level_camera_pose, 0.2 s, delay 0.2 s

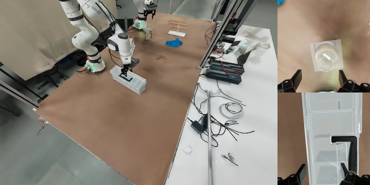R -117 724 727, 0 100 0, -59 0 -81, 72. L 110 597 1537, -2 100 7, -97 0 -25, 75. Camera 845, -3 82 58, 100 3 0
R471681432500600500441500419072 L528649634498600507403500475075

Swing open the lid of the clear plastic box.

R471681432500600500441500419040
